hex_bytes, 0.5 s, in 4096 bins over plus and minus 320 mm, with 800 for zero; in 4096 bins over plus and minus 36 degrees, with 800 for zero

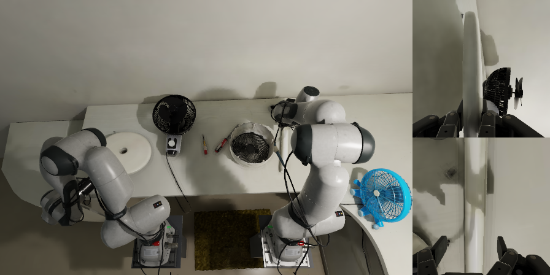R 439 1187 661, 0 100 0, 98 0 -18, 72. L -549 1188 452, 55 19 82, 10 -98 16, 25. Camera 1275, -2 89 46, 100 2 0

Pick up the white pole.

7F87FF95D8008008003177FF78E819A748027F67AB
